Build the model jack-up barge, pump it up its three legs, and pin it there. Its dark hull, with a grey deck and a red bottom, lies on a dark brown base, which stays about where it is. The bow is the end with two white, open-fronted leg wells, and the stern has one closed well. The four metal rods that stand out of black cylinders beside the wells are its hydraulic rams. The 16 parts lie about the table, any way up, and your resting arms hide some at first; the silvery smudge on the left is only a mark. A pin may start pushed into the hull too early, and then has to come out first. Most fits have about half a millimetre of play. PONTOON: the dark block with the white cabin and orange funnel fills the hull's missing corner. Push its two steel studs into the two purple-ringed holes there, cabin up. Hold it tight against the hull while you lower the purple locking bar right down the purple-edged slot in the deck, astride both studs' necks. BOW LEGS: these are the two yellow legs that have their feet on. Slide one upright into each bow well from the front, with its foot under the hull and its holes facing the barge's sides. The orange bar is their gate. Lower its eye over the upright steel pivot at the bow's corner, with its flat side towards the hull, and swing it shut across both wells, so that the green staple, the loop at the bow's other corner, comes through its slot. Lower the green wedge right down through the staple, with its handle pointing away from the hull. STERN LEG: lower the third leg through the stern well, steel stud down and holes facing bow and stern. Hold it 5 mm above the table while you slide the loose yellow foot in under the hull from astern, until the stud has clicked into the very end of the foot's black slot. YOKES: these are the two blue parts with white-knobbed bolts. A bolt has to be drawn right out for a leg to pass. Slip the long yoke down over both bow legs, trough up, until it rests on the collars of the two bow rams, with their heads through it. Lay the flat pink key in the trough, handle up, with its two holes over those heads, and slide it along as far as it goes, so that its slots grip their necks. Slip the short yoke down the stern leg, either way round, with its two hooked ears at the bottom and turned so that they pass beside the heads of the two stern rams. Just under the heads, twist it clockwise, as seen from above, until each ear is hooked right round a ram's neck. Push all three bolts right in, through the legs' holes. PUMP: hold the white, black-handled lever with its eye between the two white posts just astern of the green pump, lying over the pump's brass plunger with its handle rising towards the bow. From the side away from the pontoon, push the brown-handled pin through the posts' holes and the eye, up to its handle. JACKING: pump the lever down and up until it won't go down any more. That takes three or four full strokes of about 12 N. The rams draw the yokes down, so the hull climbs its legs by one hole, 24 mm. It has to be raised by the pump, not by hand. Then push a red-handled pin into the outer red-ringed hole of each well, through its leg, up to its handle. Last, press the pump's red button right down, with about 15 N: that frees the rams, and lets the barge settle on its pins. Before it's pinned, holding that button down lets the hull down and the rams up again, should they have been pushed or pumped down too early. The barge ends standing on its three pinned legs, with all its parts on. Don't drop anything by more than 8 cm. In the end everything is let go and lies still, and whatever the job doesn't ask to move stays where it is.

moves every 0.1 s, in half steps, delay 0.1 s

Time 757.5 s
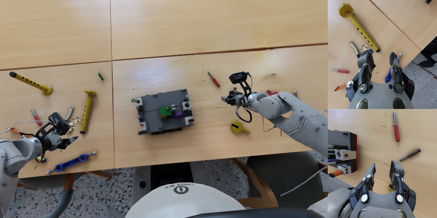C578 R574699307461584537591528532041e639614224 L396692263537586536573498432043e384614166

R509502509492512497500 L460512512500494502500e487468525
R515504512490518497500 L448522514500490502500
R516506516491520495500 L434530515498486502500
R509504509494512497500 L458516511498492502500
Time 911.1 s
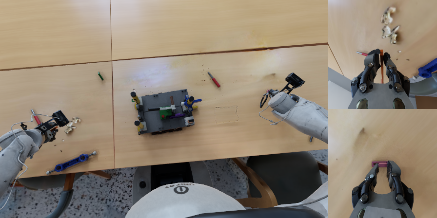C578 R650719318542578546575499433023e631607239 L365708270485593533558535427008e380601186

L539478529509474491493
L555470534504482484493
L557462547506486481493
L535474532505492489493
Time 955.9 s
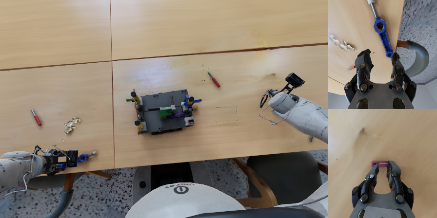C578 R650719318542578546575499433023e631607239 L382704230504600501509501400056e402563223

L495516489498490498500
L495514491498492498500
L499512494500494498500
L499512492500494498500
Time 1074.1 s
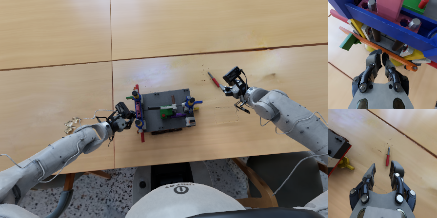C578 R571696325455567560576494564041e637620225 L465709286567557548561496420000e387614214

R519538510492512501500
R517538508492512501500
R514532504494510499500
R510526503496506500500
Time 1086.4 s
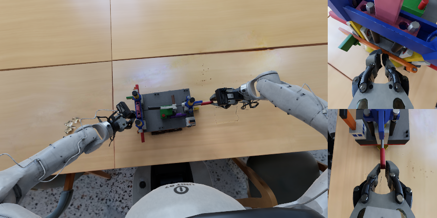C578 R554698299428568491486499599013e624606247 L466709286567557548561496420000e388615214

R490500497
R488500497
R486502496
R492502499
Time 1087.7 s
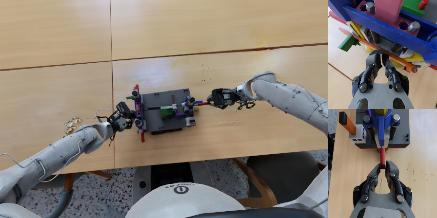C578 R551698298428569490486499599013e621602250 L466709286567557548561496421000e388615214

R486500496e489486509 L504500500
R490500497e489484509 L504498500
R492500497 L504498500
R490500497 L504498498
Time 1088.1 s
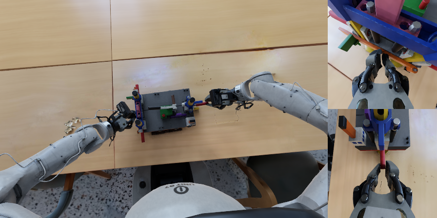C578 R549698298428569490486499599013e619601251 L466709286566557548561497421000e388615214

R486500496 L504498498
R490500497 L504498500
R488500497 L504498498
R484500496e487488511 L504498498
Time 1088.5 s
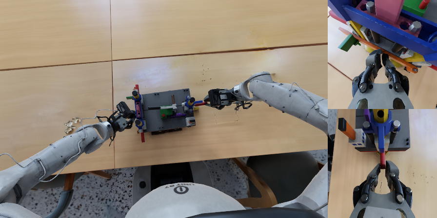C578 R548698298428569491486499599013e619600252 L466709286566557548561497421000e388615214

R486500496e485486510 L504498498
R500500500 L500500500
R500500500
hold
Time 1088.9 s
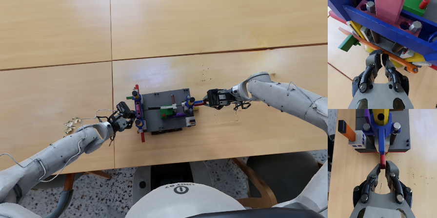C578 R546698298428569490486499599013e617599253 L466709286566557548561497421000e388615214

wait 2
R498500498
R498502496
R496502498
R492502497
R492500497
R490500497
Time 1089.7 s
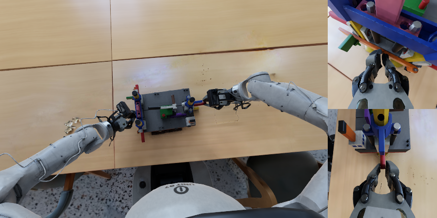C578 R546698298428569490486499599013e617599253 L466709286567557548561496421000e388615214

R490500497e489488507
R490500497e487488509
R492500495
R492498495
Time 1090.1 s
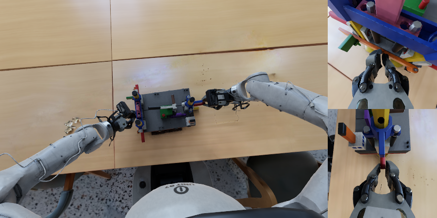C578 R545698298428569491486499599013e615598254 L466709286567557548561496421000e388615214

R492498495
R492498495
R492500495
R492500495
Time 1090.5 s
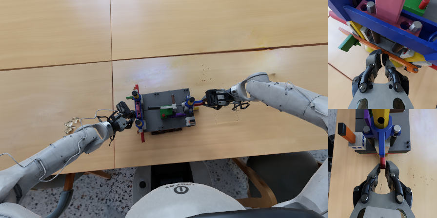C578 R545698298428569491486499599013e615597254 L466709286567557548561496421000e388615214

R494498497
R494498497
R492498495
R492498495
R494500495
R494500495
R496500498500500502515 L498500500
R498500498500500500515 L496500500
R522484500500500500513 L472490495
R548468501 L449480492
R560462507 L436478497
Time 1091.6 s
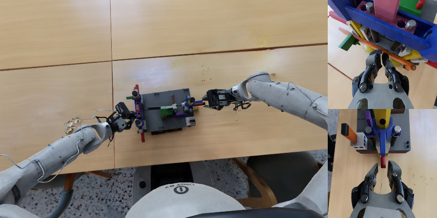C578 R547696298428569490486499599027e617596253 L464708285568557547560496420000e387614212

R528460483503504494472 L437472491500496502540
R500458460503504488472 L436468483500496502540
R485458452501502490484e518448468 L443472484502498502540
R481462456503502490500e512450469 L447472484502498502540
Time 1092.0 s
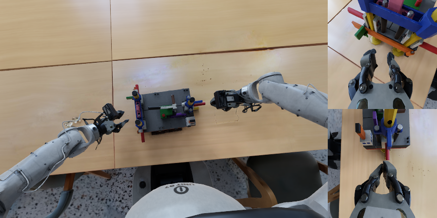C578 R552689293432573493488499599000e623589246 L453702282567557548560496420036e383608204

R476464447504504486500 L446468480500498502528
R468460442503504488500 L442468479500498502515
R458466447504502486500 L440466481
R449472454506500483500 L438464481
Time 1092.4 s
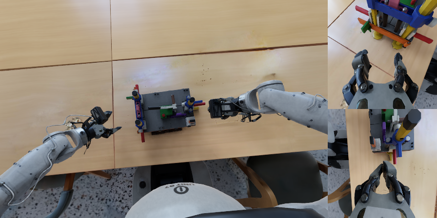C578 R547682284439579497492497600000e624580240 L444697277567557547560496420069e381604195

R450478458506498485500 L445466484
R443484469506498483500 L469480492
R434492477506498479500 L486492502
R430492476508496481500e442478536 L494498503
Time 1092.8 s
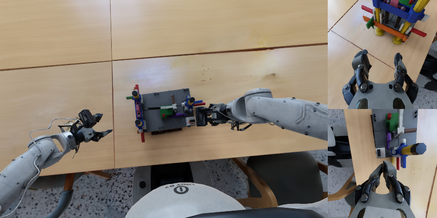C578 R537679278449586502493494600000e618572242 L436692274567557547560496420069e380601188

R432498482506496485500e445494538 L494498503
R427502490505496489500 L494498503
R428502496505494491500 L494498503
R431504504505494492500 L494498503
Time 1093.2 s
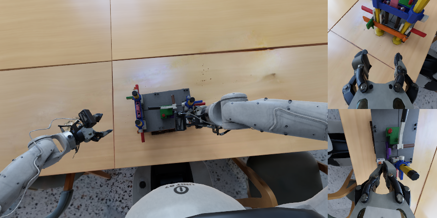C578 R523678276459591506491490599000e605569250 L436692274567557547560496420069e380601187

R430506514507494495500 L494498503
R430506516507494495500 L494500501
R432510517507496495500 L496500502
R434512519507496495500e443526528
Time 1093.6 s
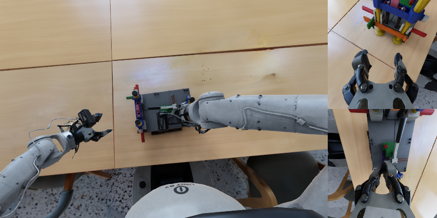C578 R509679280462592509487485598000e591569256 L436691274567557548560496420069e380601187

R442512514505496494500e451528525
R461508506
R484520500
R496530502
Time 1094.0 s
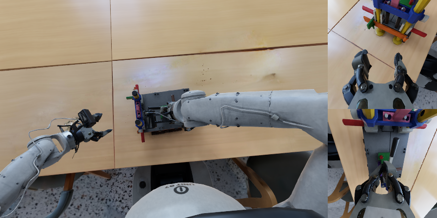C578 R499681282464593511485483597000e582573260 L436691274566557548560496420069e380601187

R498534500
R498528498
R500522498
R500518498
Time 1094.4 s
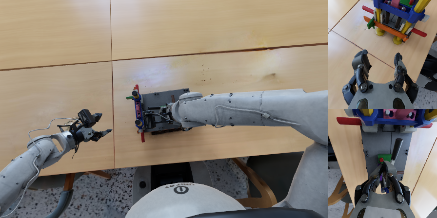C578 R499686283464593511485483597000e580576262 L436691274566557548561496420069e380601187

R500516500
R500516498
R500514500
R500514500
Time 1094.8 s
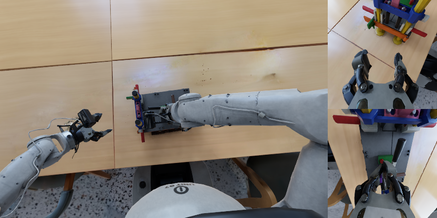C578 R498689283464593511485483597000e579578263 L436691274566557548561496420069e380601187

R500512500
R502508498
R502504498
hold
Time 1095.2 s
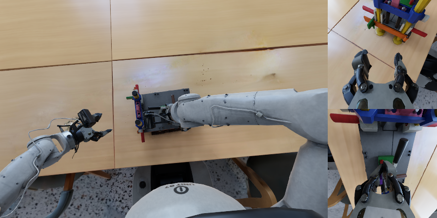C578 R498690283464593511485483597000e579579263 L436691274566557548561496421069e380601187

hold
R502508498
R502514498
R504518500
R504516500500500498500
R504514498
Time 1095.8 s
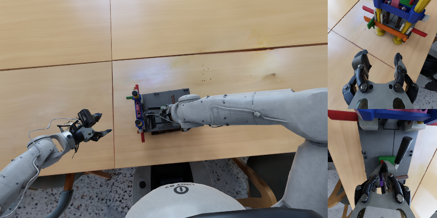C578 R499693283465593511485483597000e578580264 L436691274566557548561496421069e380601187

R504514496
R506514497498500498500
R508514497
R509514495498500496500
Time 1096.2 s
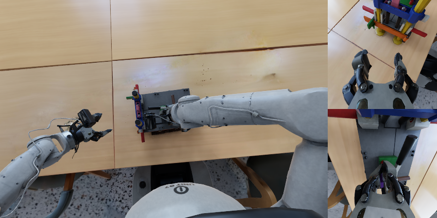C578 R499694283465593511485483597000e578581264 L436691274566557548561496421069e380601187

R511516493
R513518493
R513520493
R513516493
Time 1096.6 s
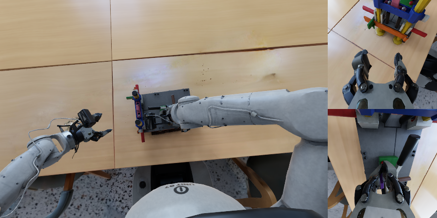C578 R499696283465593511485483597000e577582265 L436691274566557548561496421069e380601187

R509512493
R509512493
R509512493
R509512493
R509512493
R509512493
R509512493
R509512493
R509512493
R509512493
R509512493
R509512493
R509512493
R504502496
R498492500
R500466498500500500500
R500442498
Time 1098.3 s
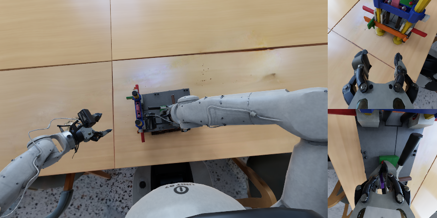C578 R499695282466593511485483597000e578581264 L436691274566557548561496421069e380601187

R509426493
R515420494
R541416491e574462468
R566416487e597466459
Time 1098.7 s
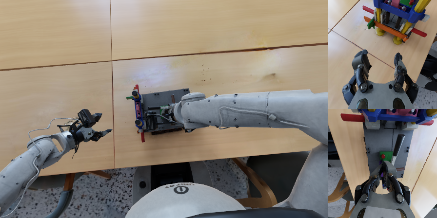C578 R502681281466593511485483597000e585573260 L436691274566557548561496421069e380601187

R580420485
R586422487
R583442497502502500540
R572458504502502500540
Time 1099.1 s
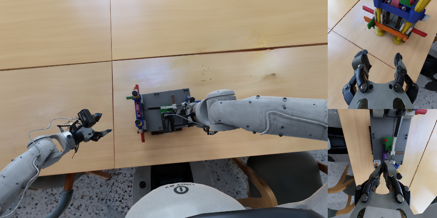C578 R518667278466593510485483597004e604567250 L436691274566557548561496421069e380601187

R568468504500500500540e574514454
R569478510500500500540e573526458
R569486516500502502528
R571490516500502500515
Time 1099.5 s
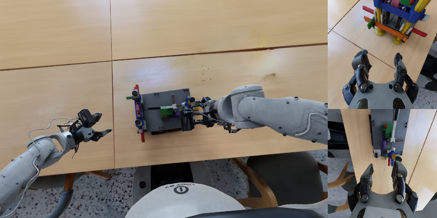C578 R532661279466593510484484597060e618569241 L436691274566557548561496421069e380601187

R545492511
R545494513
R561494517
R570494524e549544459
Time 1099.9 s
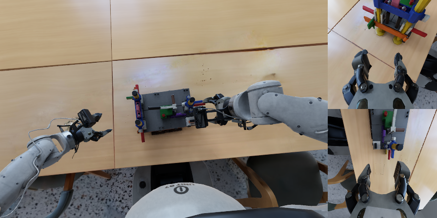C578 R543660281466593510484484597069e626573234 L436691274566557548561496421069e380601187

R548494517e535538472
R537496514
R537498510
R537498512
